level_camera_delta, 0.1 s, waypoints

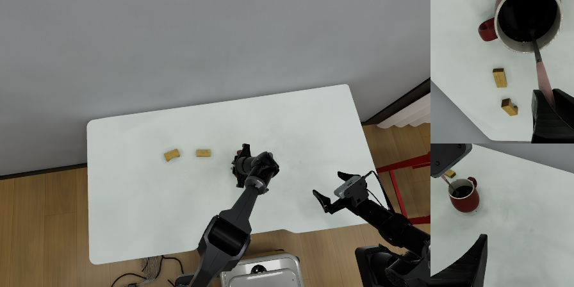R 373 907 131, -45 65 61, 83 5 56, 99. L 86 998 207, -30 94 17, -16 13 -98, 12. Camera 1159, 2 96 28, 100 -2 0

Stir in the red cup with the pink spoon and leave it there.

R500500500500500500501 L515497494503501498488
